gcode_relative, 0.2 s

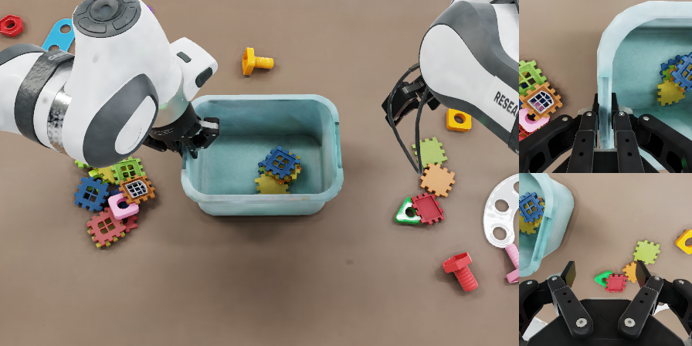R 546 -217 164, -4 15 -99, 51 -85 -15, 78. L 489 130 101, 1 -12 -99, 7 -99 12, 14. Camera 150 0 856, 38 2 -93, 6 -100 1

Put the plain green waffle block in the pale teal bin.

T1 G91 G1 X5.1 Y-25.8 Z0.7 A1.2 B0.7 C-3.7 S77.3
T2 G91 G1 X0.0 Y0.0 Z0.0 A0.0 B0.0 C0.0 S0.1
